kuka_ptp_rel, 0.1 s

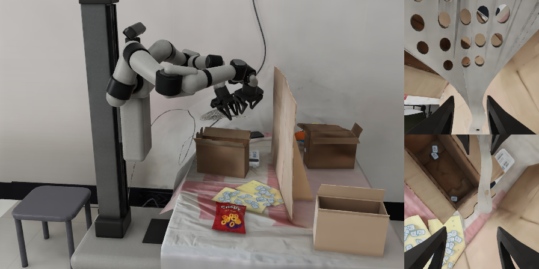R joints -66 45 -53 -105 7 3 -80, 443 -14 306, -9 39 -92, 74 65 20, 53. L joints -37 63 -33 -146 -100 -71 -25, 388 88 241, 46 -26 -85, 75 63 21, 33. Camera 450 -1750 826, -10 93 -34, 99 11 0

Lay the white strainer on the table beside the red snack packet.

R: PTP_REL {A1 0.11, A2 -0.44, A3 0.38, A4 0.62, A5 0.19, A6 -0.56, A7 -0.44}
R: GRIP(54.5)
L: PTP_REL {A1 -0.33, A2 -0.24, A3 -0.50, A4 -0.09, A5 0.36, A6 -0.01, A7 -0.48}
L: GRIP(0.0)
